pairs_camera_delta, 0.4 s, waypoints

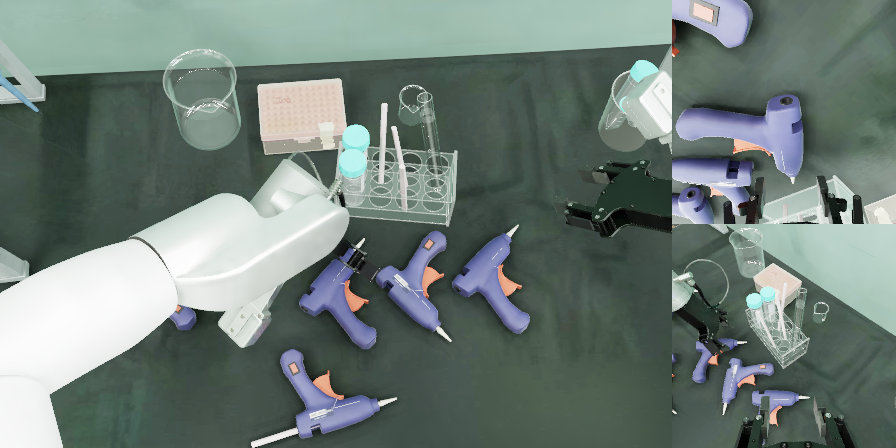R 252 -34 932, -57 -17 80, 65 -68 32, 42. L 9 34 1119, 24 20 95, -78 -54 31, 51. Camera 1071, 0 -44 -90

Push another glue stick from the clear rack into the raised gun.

R: position x=+0 y=+0 z=+0 rotation rx=+0.1 ry=-0.1 rz=+0.1 grip=-1 | L: position x=+2 y=+17 z=+30 rotation rx=+0.0 ry=+0.2 rz=+0.5 grip=-1
